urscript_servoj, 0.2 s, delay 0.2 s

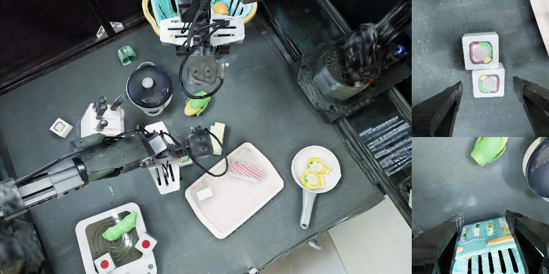R joints -27 0 13 0 76 -88, 160 -155 173, 0 0 -100, 47 88 0, 44. L joints 3 23 8 -3 49 17, 16 21 34, -3 -15 -99, -97 24 0, 55. Camera -112 -10 700, 21 -11 -97, -49 -87 0
servoj([-0.4679, 0.0027, 0.2253, 0.0043, 1.3263, -1.5291]) # right
rq_move(69) # right
servoj([0.0452, 0.4076, 0.1470, -0.0503, 0.8516, 0.2932]) # left
rq_move(23) # left

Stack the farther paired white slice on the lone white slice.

rq_move(68) # right
servoj([0.0446, 0.4449, 0.1504, -0.0501, 0.8298, 0.2926]) # left
rq_move(19) # left
